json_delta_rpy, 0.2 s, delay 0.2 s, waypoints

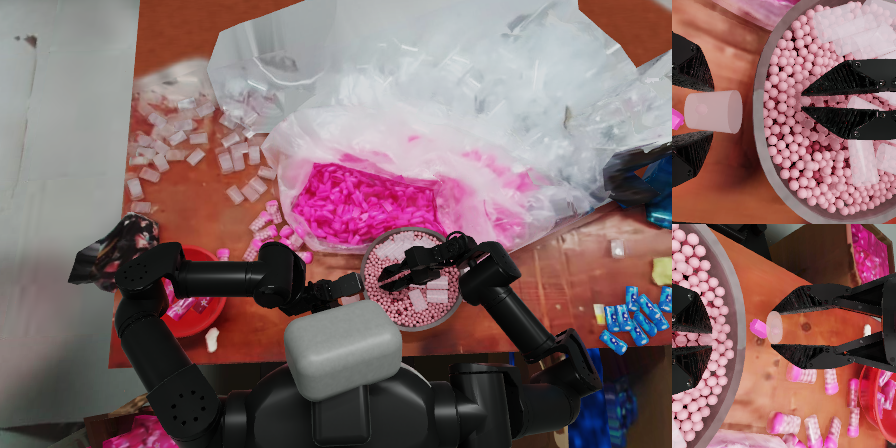R 293 -126 139, -16 69 -71, 98 21 -2, 9. L 259 -32 122, 11 -46 -88, -97 -23 -1, 34. Camera 76 1 1373, 30 -1 -95, -4 -100 0

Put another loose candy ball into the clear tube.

{"right": {"position": {"x": -22.7, "y": 52.8, "z": 28.0}, "rotation": {"roll": 0.5, "pitch": -0.7, "yaw": -0.2}, "grip": 0.03}, "left": {"position": {"x": 0.2, "y": -0.1, "z": 0.1}, "rotation": {"roll": 0.4, "pitch": 0.1, "yaw": 0.5}, "grip": 0.00}}
